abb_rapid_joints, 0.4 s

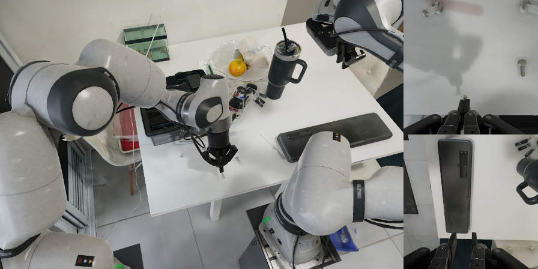R joints 50 -70 -46 -137 -63 73 -75, 316 -555 383, 0 -34 -94, 100 0 1, 25. L joints -20 34 -36 -119 -1 130 -51, 236 -157 48, -43 2 -90, -4 -100 0, 4. Camera -170 38 934, 53 -16 -83, -29 -96 0
T_ROB_R: MoveAbsJ [50.1,-70.0,-46.2,-137.4,-63.4,73.1,-74.9], vmax, fine, tool0;
T_ROB_R: g_MoveTo 25.0;
T_ROB_L: MoveAbsJ [-20.1,33.6,-35.8,-118.5,-0.8,130.5,-51.3], vmax, fine, tool0;
T_ROB_L: g_MoveTo 4.2;

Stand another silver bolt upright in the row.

T_ROB_L: MoveAbsJ [-25.6,17.9,-33.9,-126.9,9.4,138.4,-61.3], vmax, fine, tool0;
T_ROB_L: g_MoveTo 0.2;
